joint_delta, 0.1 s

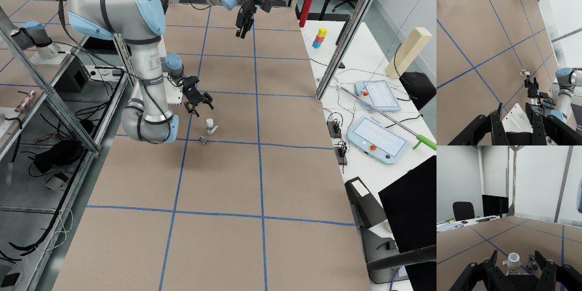R joints 1 -60 108 -165 52 166, 307 -318 138, 62 -74 -25, -77 -64 0, 88. L joints -51 -142 -97 -89 -152 -34, 464 10 375, -27 -46 -85, -49 -69 53, 55. Camera 414 -1121 1004, -3 57 -82, 100 6 0

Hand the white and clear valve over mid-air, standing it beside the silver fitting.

R500503505493501501500
